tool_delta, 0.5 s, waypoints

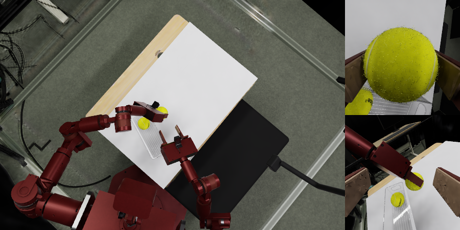R -14 1275 70, -42 31 85, 88 36 31, 74. L -58 1406 168, 53 84 5, 76 -45 -48, 60. Camera 1535, 0 99 11, 100 0 0

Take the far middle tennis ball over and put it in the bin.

R500500500 L492566435458505445459
